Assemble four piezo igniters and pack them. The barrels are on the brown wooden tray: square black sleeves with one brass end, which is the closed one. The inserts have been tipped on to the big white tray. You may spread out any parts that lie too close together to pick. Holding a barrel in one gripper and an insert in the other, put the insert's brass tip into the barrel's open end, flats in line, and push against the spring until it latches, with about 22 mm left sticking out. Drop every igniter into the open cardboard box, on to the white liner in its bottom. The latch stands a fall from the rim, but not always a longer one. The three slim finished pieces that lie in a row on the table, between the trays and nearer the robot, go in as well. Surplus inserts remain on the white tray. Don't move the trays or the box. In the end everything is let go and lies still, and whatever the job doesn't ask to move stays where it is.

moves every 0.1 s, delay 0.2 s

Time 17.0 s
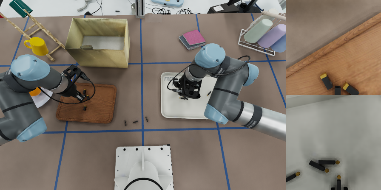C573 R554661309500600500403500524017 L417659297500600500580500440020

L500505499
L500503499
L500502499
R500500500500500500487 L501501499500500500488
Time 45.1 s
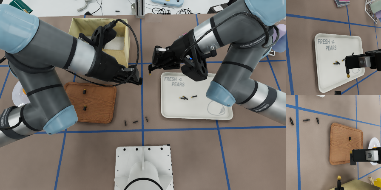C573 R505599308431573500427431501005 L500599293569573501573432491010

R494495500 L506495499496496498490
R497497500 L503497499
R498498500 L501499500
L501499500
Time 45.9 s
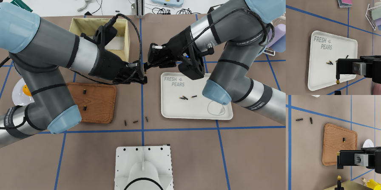C573 R502596308429571499429429499005 L503597293571571500571429501010

hold
R500501499 L499500502
R500500497 L500501503
R500500496 L500501504
R500500495 L500501504
R500501494 L500500504
R500501494 L500500504
R500501494 L500500504
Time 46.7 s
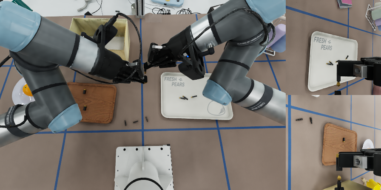C573 R502596307429571499429429499005 L503597294571571500571429501010

R500501495 L501500504
R500501495 L501500504
R500501495 L501500504
R500500494 L500500504
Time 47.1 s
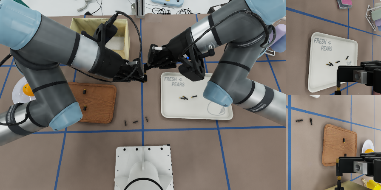C573 R502596306429571499429429499005 L503597295571571501571429501010

R500500494 L500500504
R500500494 L500500504
R500500494 L500500504
R500501494 L500500504
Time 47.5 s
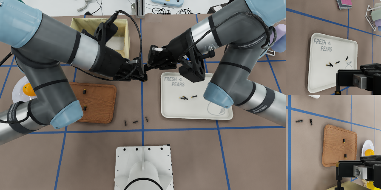C573 R503596306429571499429429499005 L503597296571571500571429501010

R500501496 L500500502
R500501497
R499501497
R499501497
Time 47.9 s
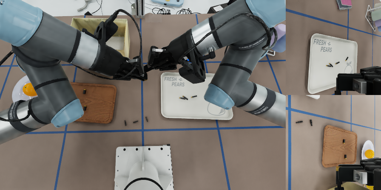C573 R503596305429571499429429499005 L503597296571571500571429501010

R499501497
R500500497
R500500497
R500500497
R500500498
R500500498
R500500498500500500514
R500500498500500500512
R508492498500500500512
R515485498500500500512
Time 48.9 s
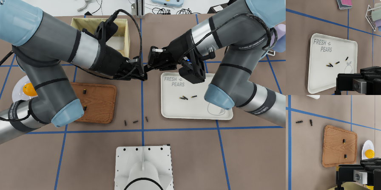C573 R503596305429571499429429499005 L503597296571571500571429501010

R515486498
R512488500
R508493499
R504497500
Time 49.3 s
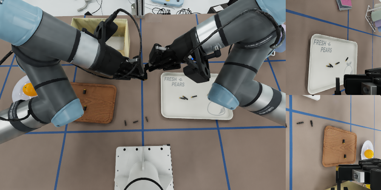C573 R505593305429571500429429499017 L503597297571571500571429501010

R502499499
R501499500
R501500500
hold
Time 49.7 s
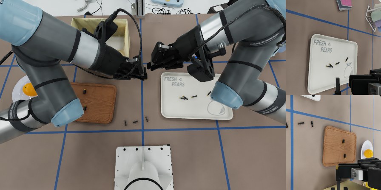C573 R507593305429571499429429499017 L503597297571571501571429501010

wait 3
R514518505497505496500
R556563516489518484500
R620620524481535468500
R613612522482533470500
R593588516487526476500
R639609509484535467500
R611583505488527474500
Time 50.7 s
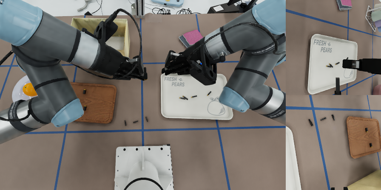C573 R529616310447585504419448525017 L503597297571571501571429501010

R590565502490521479500
R638582493488530470500
R611563492491524476500
R590550493493519481500
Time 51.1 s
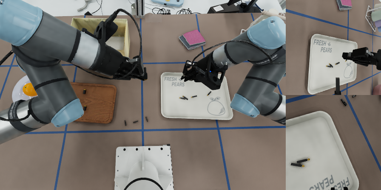C573 R554635312467594505418468547017 L503597297571571501571429501010

R619556485492524475500
R592541487494519480500
R598540484494519479500
R570527488496514485500
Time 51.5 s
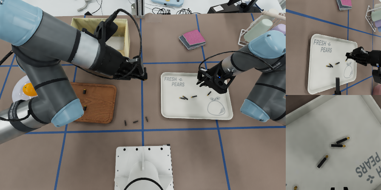C573 R581649310487599503424488564017 L503597297571571500571429501010

R547518491497509490500
R527510495499505494500
R514505497499503497500
R507503499
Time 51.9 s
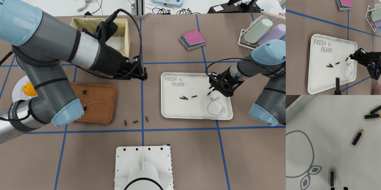C573 R597655307499600500431499572017 L503597297571571500571429501010

R503502499
R502501500
hold
hold
